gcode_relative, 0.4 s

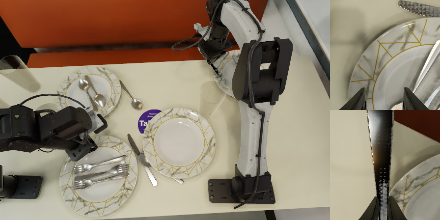R 461 -300 81, 4 1 -100, 48 -88 1, 11. L 127 102 87, 19 -21 -96, -72 -70 1, 37. Camera -47 -145 688, 44 2 -90, 2 -100 -2

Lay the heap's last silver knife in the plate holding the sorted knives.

T1 G91 G1 X-3.0 Y-44.5 Z-5.3 A-0.4 B1.0 C-4.8 S0.0
T2 G91 G1 X18.3 Y-9.6 Z-1.0 A0.2 B0.7 C7.6 S37.0
